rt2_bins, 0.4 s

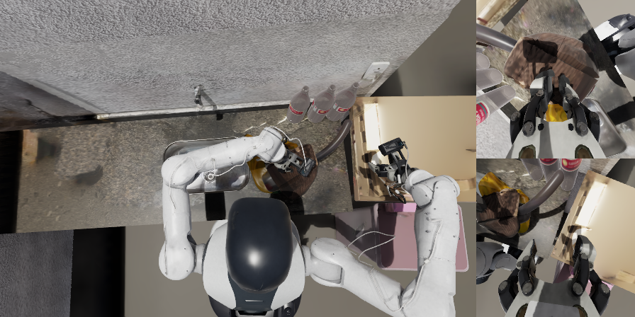R 347 -458 302, 53 27 -80, 40 -92 -5, 74. L 337 -155 188, -20 -46 -86, -85 52 -8, 9. Camera 154 -5 1357, 18 6 -98, 2 -100 -6

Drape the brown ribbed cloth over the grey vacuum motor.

0 128 128 128 128 128 128 95 127 128 122 128 128 128 255
